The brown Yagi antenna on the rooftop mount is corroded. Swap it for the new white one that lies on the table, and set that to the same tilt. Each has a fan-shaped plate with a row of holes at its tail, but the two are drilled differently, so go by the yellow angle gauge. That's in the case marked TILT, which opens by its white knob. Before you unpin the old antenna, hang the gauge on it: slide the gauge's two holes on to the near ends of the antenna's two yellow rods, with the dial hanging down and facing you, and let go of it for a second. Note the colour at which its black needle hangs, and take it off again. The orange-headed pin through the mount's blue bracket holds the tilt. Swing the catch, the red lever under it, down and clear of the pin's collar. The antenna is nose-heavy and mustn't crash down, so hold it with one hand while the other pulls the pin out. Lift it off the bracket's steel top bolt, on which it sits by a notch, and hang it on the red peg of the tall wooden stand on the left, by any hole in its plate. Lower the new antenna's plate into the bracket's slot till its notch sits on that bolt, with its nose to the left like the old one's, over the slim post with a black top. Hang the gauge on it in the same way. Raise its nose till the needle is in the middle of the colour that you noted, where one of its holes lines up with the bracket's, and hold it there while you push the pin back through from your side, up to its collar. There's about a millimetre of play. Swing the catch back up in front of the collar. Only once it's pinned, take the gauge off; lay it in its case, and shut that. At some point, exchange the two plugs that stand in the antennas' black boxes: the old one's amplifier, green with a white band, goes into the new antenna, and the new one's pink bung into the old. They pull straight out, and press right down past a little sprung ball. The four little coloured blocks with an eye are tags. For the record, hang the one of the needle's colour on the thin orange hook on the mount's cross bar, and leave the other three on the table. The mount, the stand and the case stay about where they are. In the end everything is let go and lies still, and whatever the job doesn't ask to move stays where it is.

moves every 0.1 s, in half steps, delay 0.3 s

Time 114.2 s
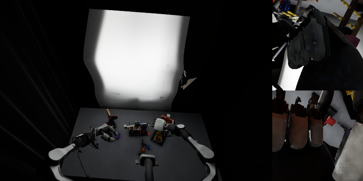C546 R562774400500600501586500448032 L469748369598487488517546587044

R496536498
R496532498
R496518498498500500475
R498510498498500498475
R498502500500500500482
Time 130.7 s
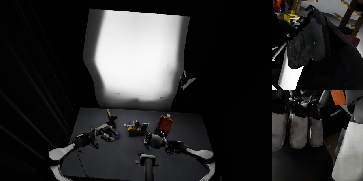C546 R529765369443581514581558498019 L469748369598487488517546587044

hold
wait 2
R498496504500500502490
R497494510500500504490
R497492514498500506490
R499496510
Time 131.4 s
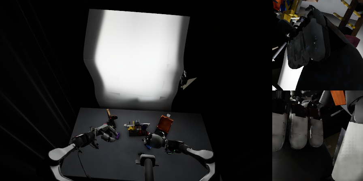C546 R529764370442580515581559499019 L469748369598487488517546587044

R497500508
R497500510500498502490
R497500510
R497502512
R497504514
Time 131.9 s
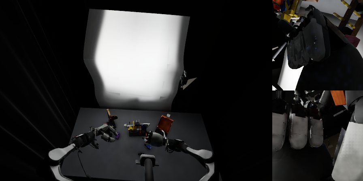C546 R529762373440579515579561498019 L469748369598487488517546587044

R499502512
R498500506
hold
hold
hold
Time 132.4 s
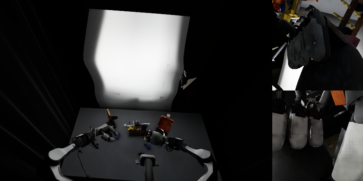C546 R529763375439578515579561499019 L469748369598487488517546587044

L517500513513506515500
L532498524526510528500
L555492534541514545500
L565496537546516557500
L569492541547516563500
L565496543545516567500
L552494556541508563500
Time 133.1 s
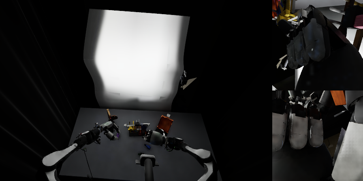C546 R529763375440578514579561499019 L474748374597515481513531594044

L533492572538502559500
L508506578531496562500
L494518579524490560500
L494528557513490547500
L499532536509494537500
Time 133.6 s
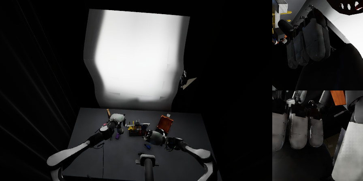C546 R529763375439578514579561499019 L483747389572568490511503599044

L503522516503498520500
L504510506501500508500
hold
hold
hold
